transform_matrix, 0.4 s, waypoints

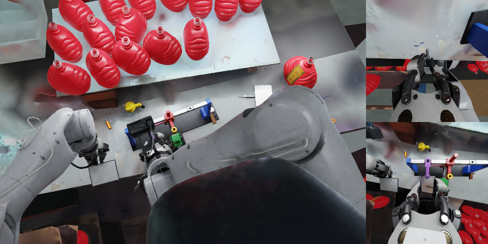R 401 63 186, 67 7 -74, 12 -99 1, 30. L 430 251 75, -11 0 -99, -1 -100 0, 9. Camera 163 35 1042, 31 -8 -95, -26 -97 0
right matrix: 0.732 0.123 0.670 0.401 0.099 -0.992 0.073 0.063 0.674 0.013 -0.739 0.186; gripper: 0.030
left matrix: 0.994 -0.007 -0.112 0.430 -0.006 -1.000 0.002 0.251 -0.112 -0.001 -0.994 0.075; gripper: 0.009

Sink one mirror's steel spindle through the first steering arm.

right matrix: 0.733 0.122 0.669 0.401 0.099 -0.992 0.073 0.063 0.673 0.012 -0.739 0.186
left matrix: 0.942 0.328 0.071 0.419 0.335 -0.923 -0.189 0.233 0.004 0.201 -0.980 0.110; gripper: 0.000
